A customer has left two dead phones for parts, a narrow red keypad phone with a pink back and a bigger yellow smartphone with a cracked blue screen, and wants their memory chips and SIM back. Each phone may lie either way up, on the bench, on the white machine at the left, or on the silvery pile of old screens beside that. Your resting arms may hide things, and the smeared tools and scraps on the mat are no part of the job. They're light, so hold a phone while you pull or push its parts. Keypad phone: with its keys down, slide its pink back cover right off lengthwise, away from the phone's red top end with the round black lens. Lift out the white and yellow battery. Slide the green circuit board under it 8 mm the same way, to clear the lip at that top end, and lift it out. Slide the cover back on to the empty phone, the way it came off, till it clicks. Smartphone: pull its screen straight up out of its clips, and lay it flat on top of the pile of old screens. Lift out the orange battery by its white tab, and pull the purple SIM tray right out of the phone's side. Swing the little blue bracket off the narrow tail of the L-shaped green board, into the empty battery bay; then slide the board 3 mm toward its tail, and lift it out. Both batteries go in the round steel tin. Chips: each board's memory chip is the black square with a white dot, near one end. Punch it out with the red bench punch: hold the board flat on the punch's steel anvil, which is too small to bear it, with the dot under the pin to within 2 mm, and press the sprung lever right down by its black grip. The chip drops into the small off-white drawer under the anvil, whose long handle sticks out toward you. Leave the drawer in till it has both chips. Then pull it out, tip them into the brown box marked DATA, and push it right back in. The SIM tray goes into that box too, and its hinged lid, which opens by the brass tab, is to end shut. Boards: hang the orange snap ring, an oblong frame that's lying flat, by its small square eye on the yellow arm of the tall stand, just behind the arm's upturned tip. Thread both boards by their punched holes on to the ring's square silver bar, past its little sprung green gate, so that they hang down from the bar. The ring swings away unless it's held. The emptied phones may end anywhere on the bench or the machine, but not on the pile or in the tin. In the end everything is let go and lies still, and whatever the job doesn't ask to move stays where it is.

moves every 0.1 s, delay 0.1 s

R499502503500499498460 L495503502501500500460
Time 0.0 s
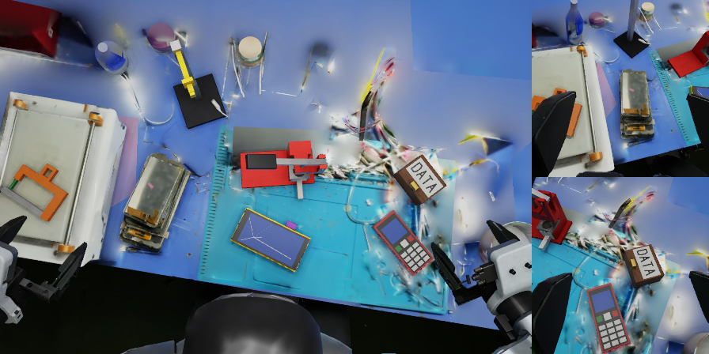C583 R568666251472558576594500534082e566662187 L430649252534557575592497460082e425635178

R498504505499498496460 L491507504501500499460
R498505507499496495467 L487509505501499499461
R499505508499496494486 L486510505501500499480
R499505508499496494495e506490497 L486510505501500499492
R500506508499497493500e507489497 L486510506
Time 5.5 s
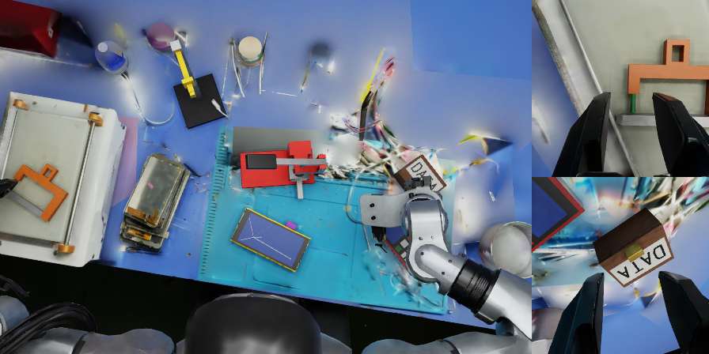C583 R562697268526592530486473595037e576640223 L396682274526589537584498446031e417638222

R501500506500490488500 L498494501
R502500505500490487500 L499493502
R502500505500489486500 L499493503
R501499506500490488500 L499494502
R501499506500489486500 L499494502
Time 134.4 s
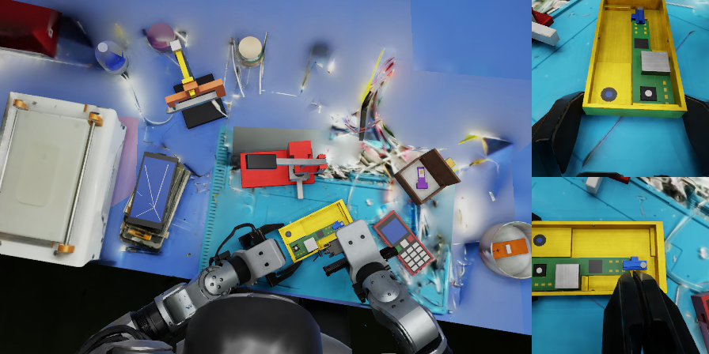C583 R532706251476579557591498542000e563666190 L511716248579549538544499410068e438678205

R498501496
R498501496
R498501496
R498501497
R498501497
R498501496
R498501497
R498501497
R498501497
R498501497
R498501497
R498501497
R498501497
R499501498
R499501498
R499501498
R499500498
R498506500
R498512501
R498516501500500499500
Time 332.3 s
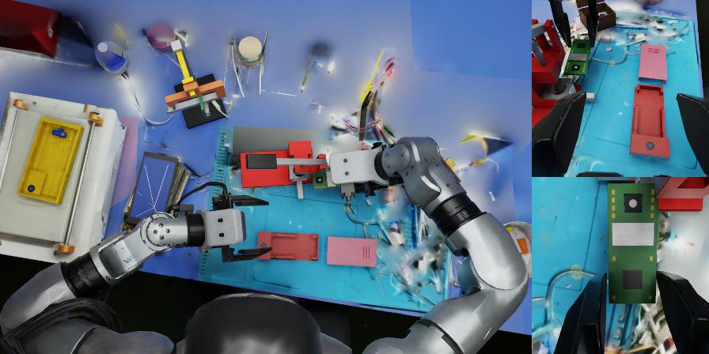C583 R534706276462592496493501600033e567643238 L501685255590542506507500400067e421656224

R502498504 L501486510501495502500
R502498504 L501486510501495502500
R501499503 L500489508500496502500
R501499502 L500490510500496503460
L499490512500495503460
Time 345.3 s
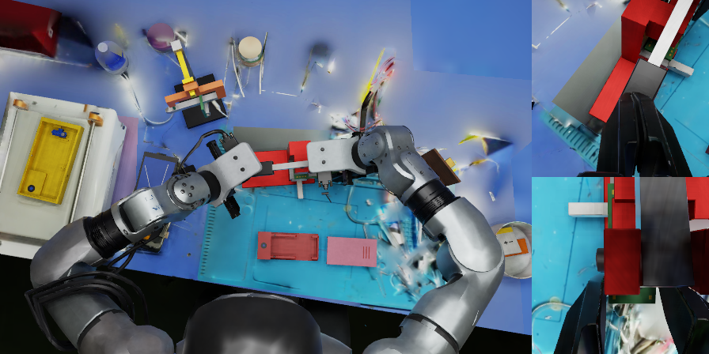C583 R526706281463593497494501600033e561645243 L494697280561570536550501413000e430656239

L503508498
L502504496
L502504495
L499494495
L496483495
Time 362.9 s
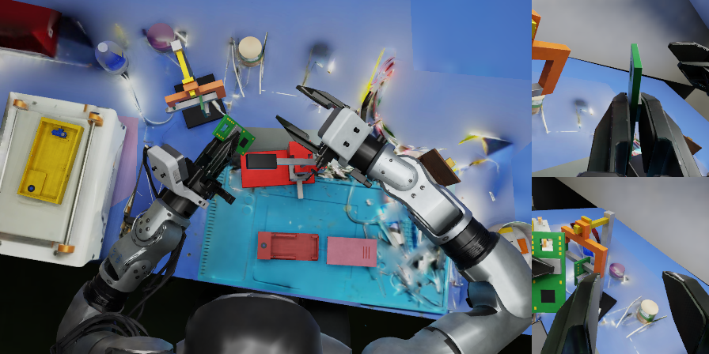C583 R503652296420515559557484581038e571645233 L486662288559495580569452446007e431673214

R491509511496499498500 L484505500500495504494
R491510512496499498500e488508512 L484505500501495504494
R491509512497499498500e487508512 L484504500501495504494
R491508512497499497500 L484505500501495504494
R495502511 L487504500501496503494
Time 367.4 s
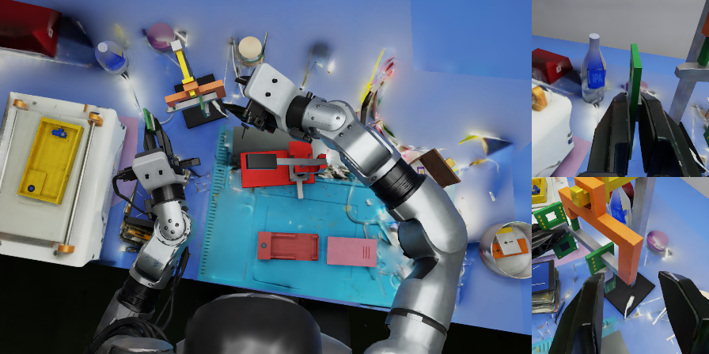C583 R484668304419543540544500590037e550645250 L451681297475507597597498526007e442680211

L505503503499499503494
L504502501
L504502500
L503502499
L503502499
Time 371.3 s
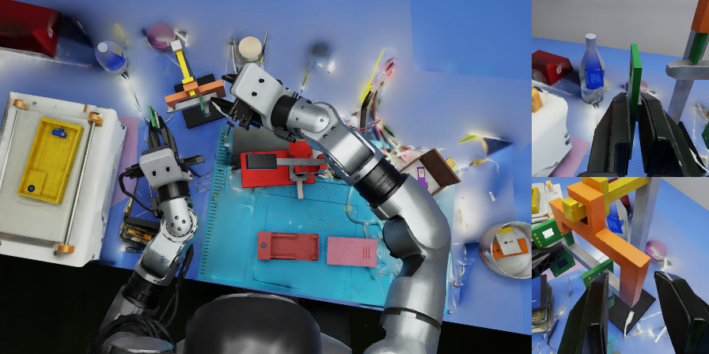C583 R479670307419539544547499588031e546648251 L452681298474507596596501526007e443681212

R499503500
R500503499
R500502499
R500502499
R500503499
R500502499
R500503499
R500503499
R500502499
R500502499
R500502498
R500502498
R500502498
R500503499
R500503499
R500502499
R500502499
R500502499
R500502499
R500502499
R500502499
R500502499
R500502499
hold
R500501500500500499475
R500501500500500500475
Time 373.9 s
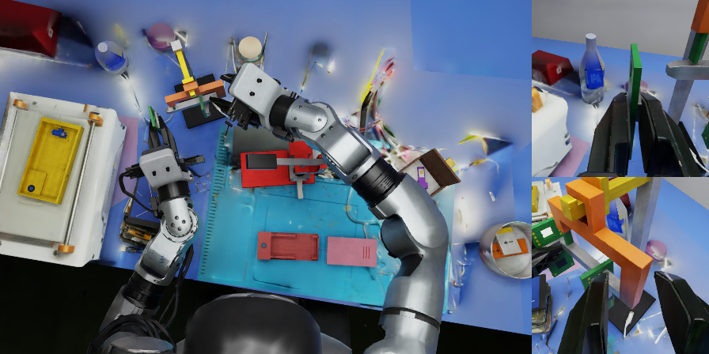C583 R478670307419539544547498588020e546648251 L452681298474507596596501526007e443681212

R500501500500500500486
R500500500500500500490
R500500500500500500490
R500500500500500500490
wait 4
L502500502
L505500504501501500494
L505501505
L504501505
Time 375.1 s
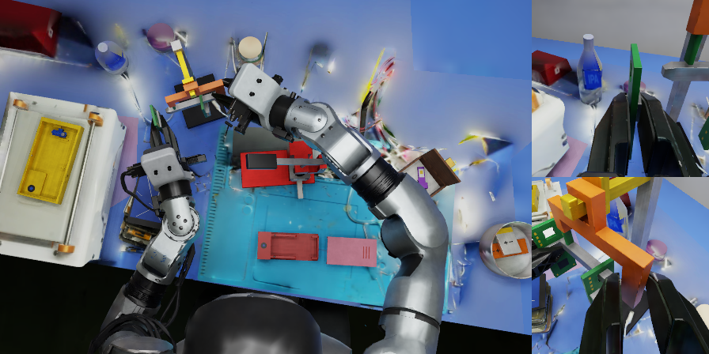C583 R478670306419539544547498588016e546648251 L453682298474506596596500526007e444681213

L505500506501501501494
L505500505
L503500503
hold
hold
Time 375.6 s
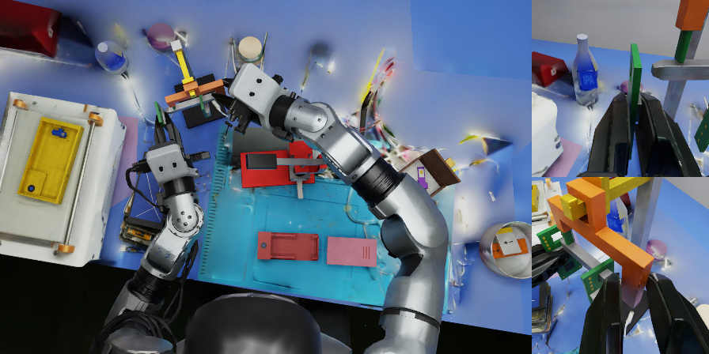C583 R478670306419539544547498588016e546648251 L455682300474506596597501526007e445681214

hold
L503499502
L505499503501501499494
L507500503
L508500503
L507500503
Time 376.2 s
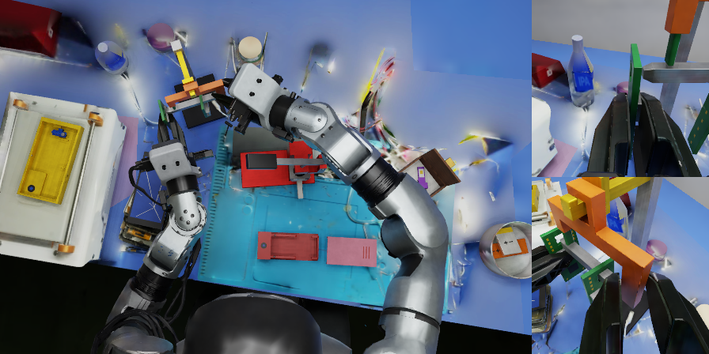C583 R478670306419539544547498588016e546648251 L457681301476505597597500524007e446682215

L507500502
L507501502
L506501502
L507501503
L508501503500502501494
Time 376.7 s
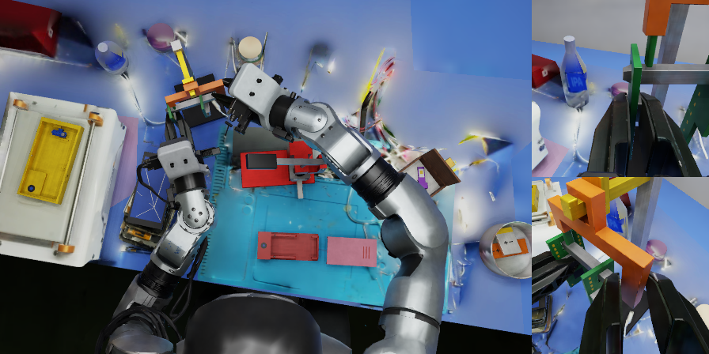C583 R478670307419539544547498588016e546648251 L459681301475505597597499525007e447682217

L508501503
L508501503
L510501503499503500494
L510500503
L512501503499504500494
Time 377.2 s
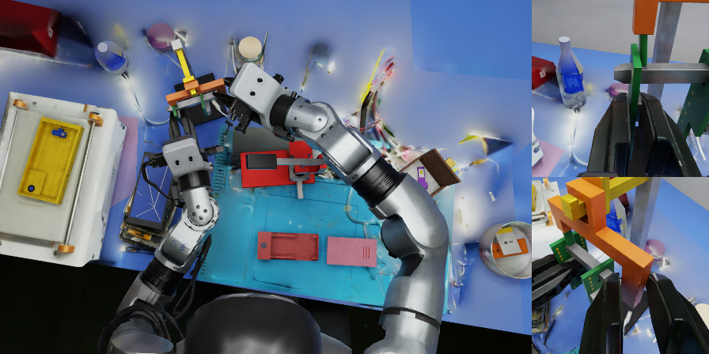C583 R479670307420539545548498588016e546648251 L461681302475504597597501525007e449682218

L513500504500504500494
L512500503500504499494
L512500503500504500494
L513500504500505500494
L513500504500505500494
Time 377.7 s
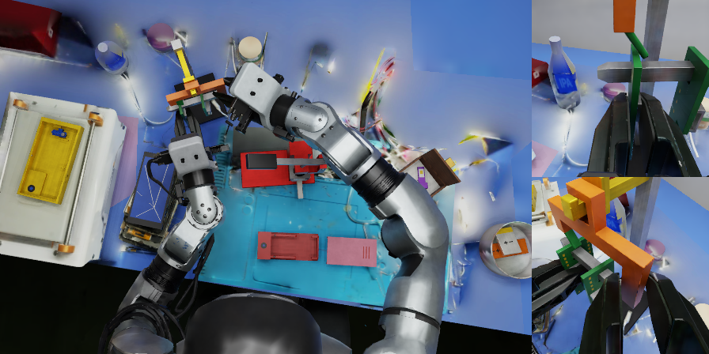C583 R479670307420539545548498588016e546648251 L463682303477505597597501523007e449682219

L510500503500504499494
L506499501
L505500501
L505500501
L505500501
L505499501
L505499501
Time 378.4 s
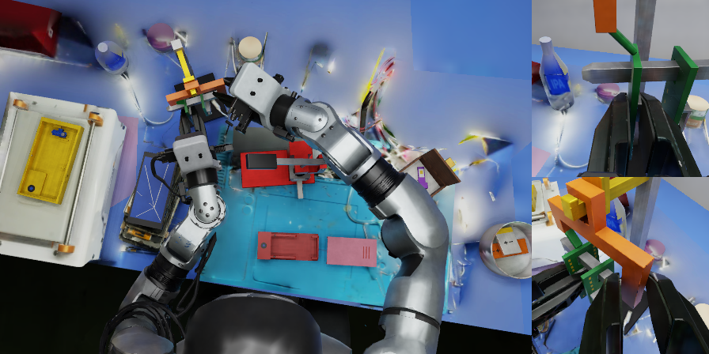C583 R479670307419539544548498588016e546648251 L465682304479505598598501521007e450682219

L504500501
L502500500
L502500500
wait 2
L502500500
hold
L501500500500501500514
L501499500500501500509
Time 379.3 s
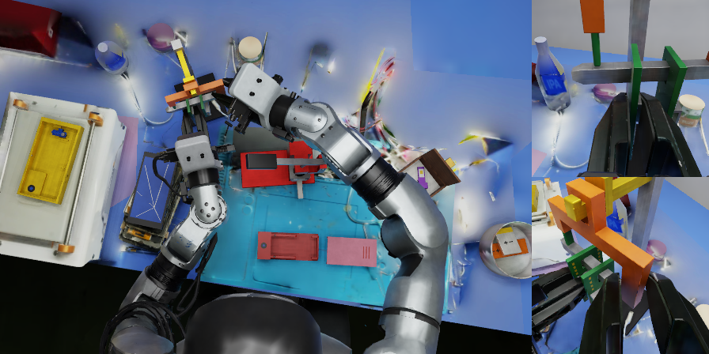C583 R478670307419539544547498588016e546648251 L466682304481505598598501519008e450682220

L500499500500500500506
L498500500
L497500500
L497500500
L497500500
L497500500
R501500500500500500517 L498500494
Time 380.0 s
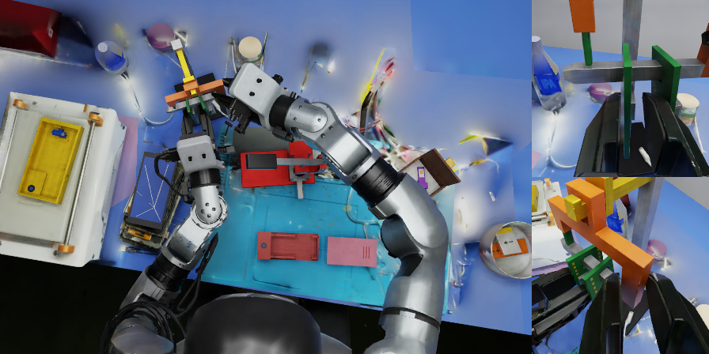C583 R478670307419539544547498588016e545648251 L467682304483505598599500517015e450682219

R501500500500500500517 L500499488
R500500500500500500514 L502498484
L502497483
L502498485
L499498485
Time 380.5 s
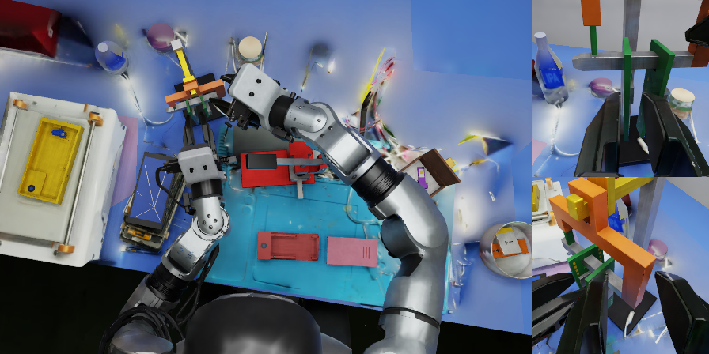C583 R478671306419539544547498588032e545648251 L468681299483506598598499517015e449682216

L497499484
L494499483
L495498483
L494497483
L495497483
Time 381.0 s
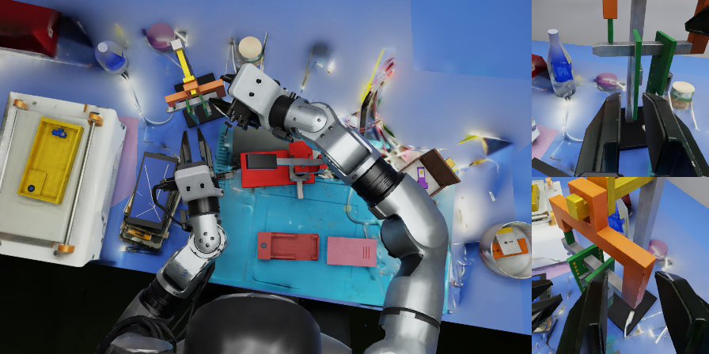C583 R478671306419539544547498588032e546648251 L467681291483506598599500517015e446682210

L494497483
L496497487
R506498498 L499500488500503501500
R511495496 L502502489499506502500
R513493493 L503504487499508502500
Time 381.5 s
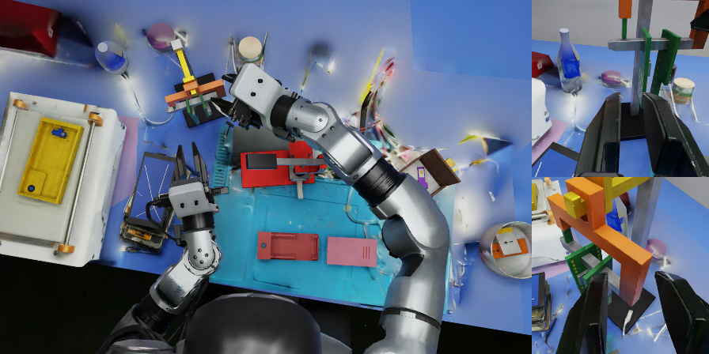C583 R480671306420540544547497588032e547648251 L465681286485506599599502515015e443681205

R512491492 L505504487499509501500
R510492492 L504504489498508501500
R511495492 L504503492498507501500
R511497492499499502500 L504504493498507501500
R513499492499498503500 L504505493498507501500
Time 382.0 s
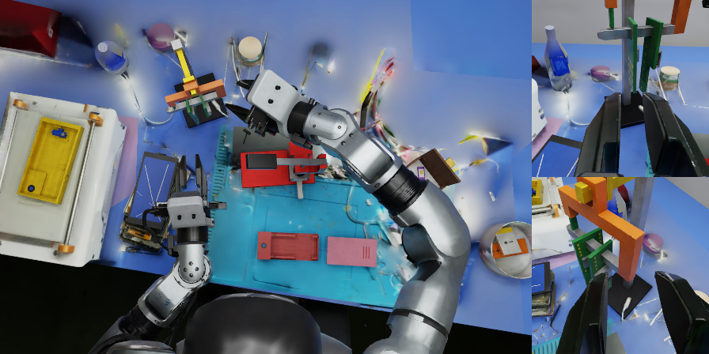C583 R485669303420540544547497588032e553647248 L467682282496507600600504504015e438678201

R513499491500497503500 L504505493498507501500
R513497491500497504500 L504505493498507501500
R513497491500497503500 L504505493498507501500
R509497493500497503500 L503504494499505501500
R509498493500497503500 L503504495499505500500
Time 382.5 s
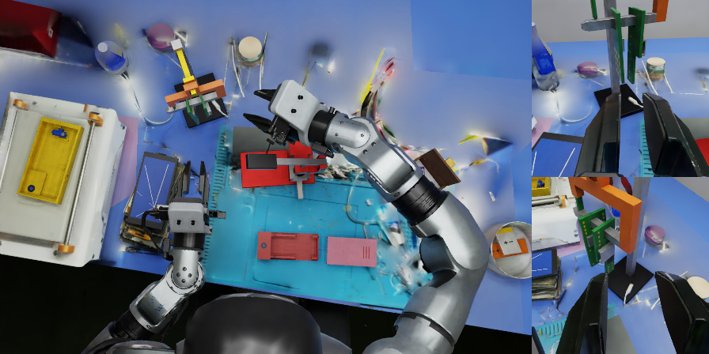C583 R492670300418539541544499590032e559648245 L469684280506509599600506493015e435675200

R511499493501498503500 L503504494498505501500
R514500492501498502500 L502506494497506502500
R513500492501497502500 L502506493497506502500
R513500492501497502500 L503506494498506501500
R514501492501497502500 L502504494498506501500
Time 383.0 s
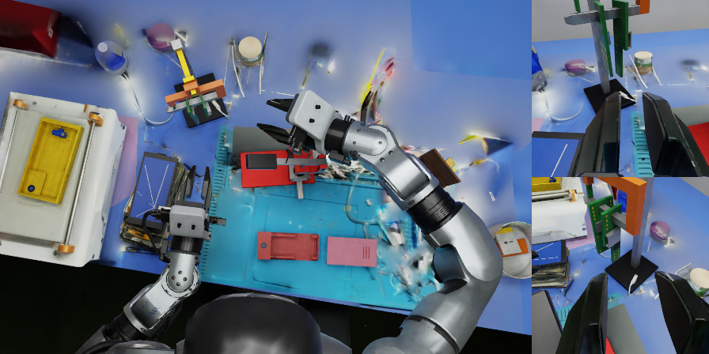C583 R497672296415537537541501591032e563648241 L472685278516512598598507483015e433673199

R514501492501497502500 L502505494498506501500
R509499495 L500505495498504501500
R509500495501499501536 L500503496499503501540
R510501493501499501536 L500505496498504501540
R514503492501498500524e508505488 L500506494498505502540
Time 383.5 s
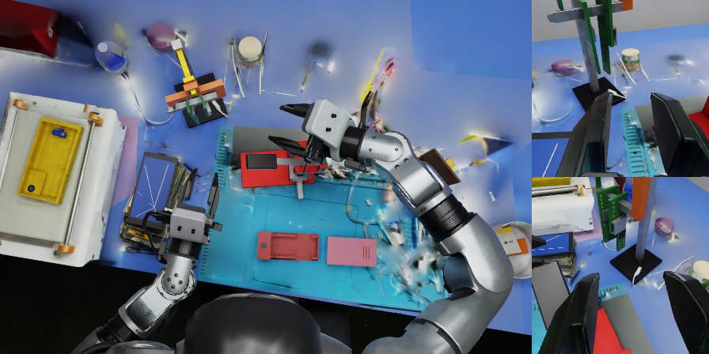C583 R502673293414536535538502592062e566648237 L474686277524513596596508475047e431671199

R513502491501498500506 L501506494498505502521
R514501492502498500500 L500506494498505502509
R513502491 L501506495498505502500
R514503492502498501500 L501507494498506502500
R509501494 L499505496498504501500
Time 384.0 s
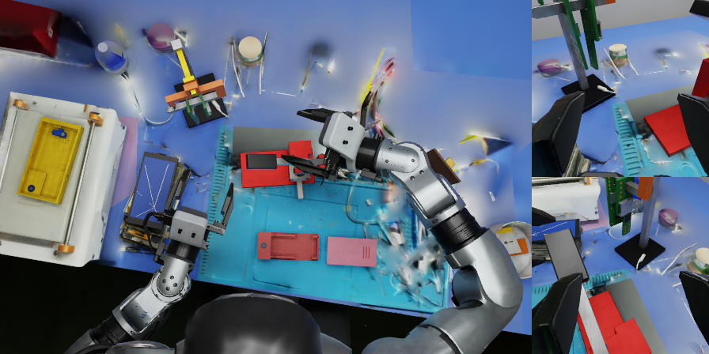C583 R508675288413536532535501594067e569649233 L476687275533515593593509466068e429669199

R509501494501498500500 L499505496498504501500
R511504494 L499506495498504501500
R514506491500499498500 L500506495498505502500
R514506490 L500506494498505502500
R513505490501498499500 L501506494498505502500
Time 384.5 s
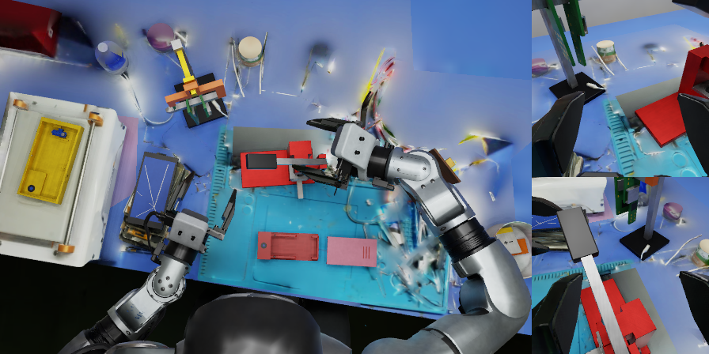C583 R512677285412537531534501594067e571649229 L477689273540517590591510459068e427668199

R512505490 L501506494498505502500
R513505490501498499500 L501507495497505502500
R511503494 L499506496497504502500
R510503494501499498500 L499506495497504502500
R510505492 L500506495498504502500
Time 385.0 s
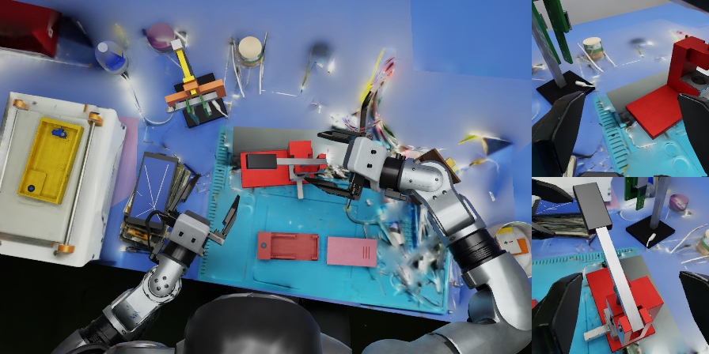C583 R516679281412538528531500595067e573648225 L479690271547520586586510450068e426666199

R512508489500499497500 L500506494498505502500
R511507488 L501507494498505502500
R511507488501498497500 L501507494498506502500
R512507488 L501508494497506502500
R512507489501498498500 L501507494497506502500
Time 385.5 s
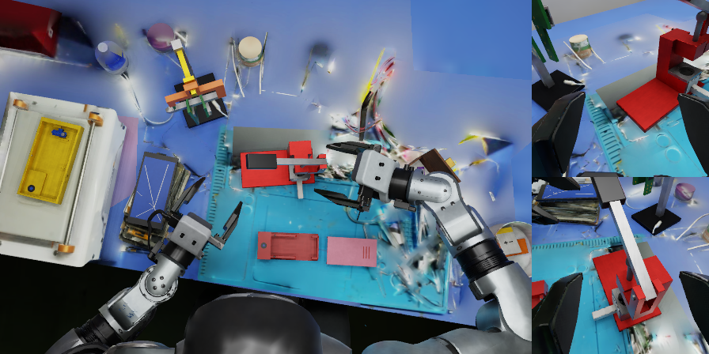C583 R520683276413542527529498596067e575647222 L480692269554522581581511443068e425665200

R509505492 L500505495498503501500
R509506493500499498500 L500505495498503501500
R510508491499499497500 L500506495498504502500
R512510488499499496500 L501507494497506502500
R512510487499499497500 L501507494498506502500
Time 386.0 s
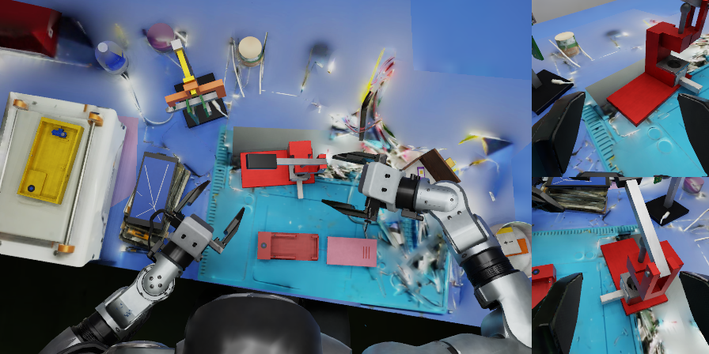C583 R523685273413543525526497596067e576647220 L482693268559524577577511437068e424664201

R511510487500499497500 L501507494498506502500
R511510487500498497500 L501507494498506502500
R512510487500498496500 L501506494497506502500
R509508491 L500505496498503502500
R509508490e501502492 L499505496498503502500
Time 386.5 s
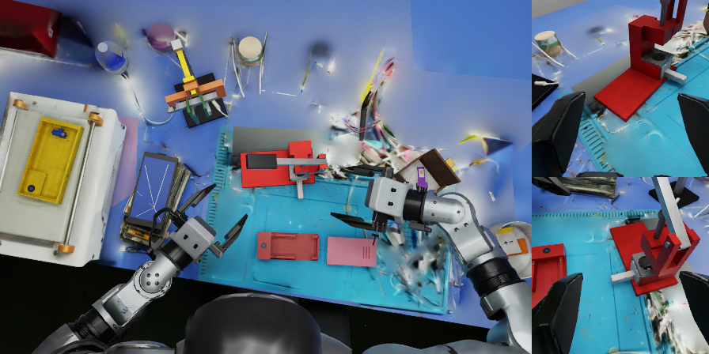C583 R527689268415547522523496597067e577646217 L484694266566526570570511429068e423663202

R509510488498499498500 L500506495498504502500
R510511487498499497500 L501507494498506502500
R510510488499498496500 L501507494497506502500
R511511486499498496500 L501507494497506502500
R512512486499498496500 L501507494497506502500
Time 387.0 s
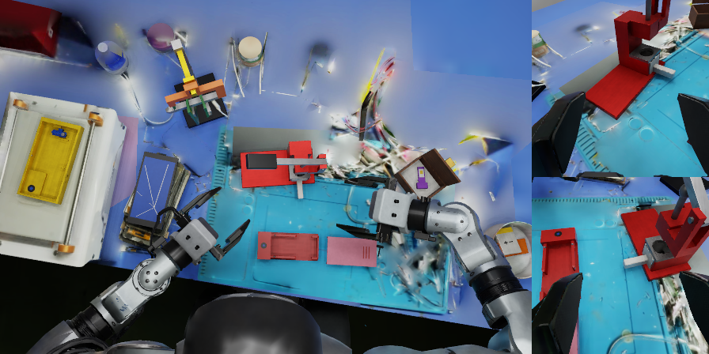C583 R530692263416550520521496598067e577646214 L486695264572528564563511423068e422662203

R511512486499498497500 L500508494497505502500
R509509489498499497500 L498506496498503502500
R509510488498499497500 L499506496498503502500
R509511486498499497500 L500506495498504502500
R510513484498498497500 L500507494498506502500
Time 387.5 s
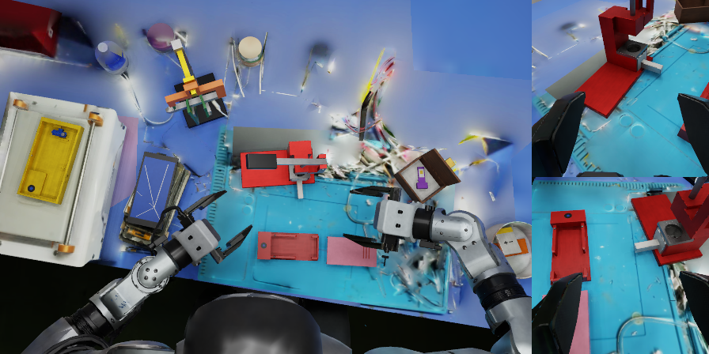C583 R533696259417553517518496598067e578646212 L487697262576530558557511419068e422662205

R510513484497498497500 L500508494497506503500
R511513484497498497500 L500507495498506503500
R510514482497498497500 L500507494497506503500
R510514482497498497500 L500508494497505502500
R507510486498499497500 L498507496498503502500
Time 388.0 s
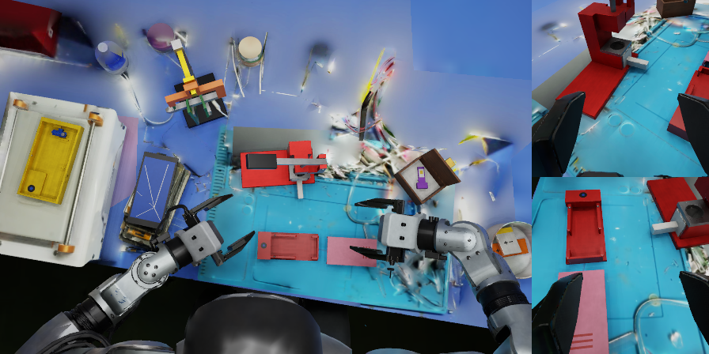C583 R536700254418556514514496599067e578646211 L489698260581533549548510413068e422662206

R507510487497498498500 L499506496498503502500
R508512485497498497500 L500505496498504502500
R509514483497498497500 L501506495498505502500
R510514481497498497500 L500508494497506503500
R510514481497498497500 L499508494497506503500
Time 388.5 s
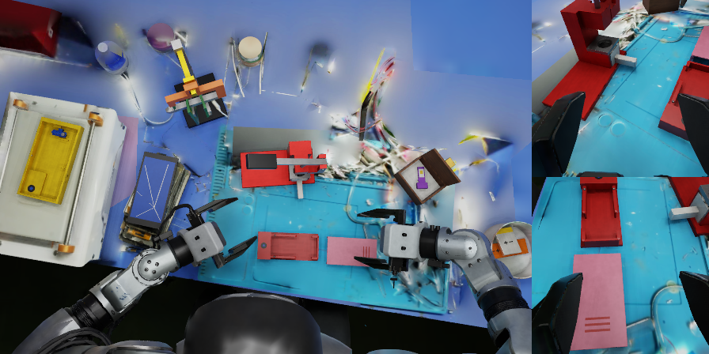C583 R538703249420559510510497599067e578647210 L491699258584535542542509410068e422662208

R509514481497497497500 L500508494497506503500
R509513481497497497500 L499508494498505503500
R507510485496498498500 L498507496498503502500
R505507488496500499500 L500508494498506503500
R503505491497500499500e499503494 L502508493497509503500
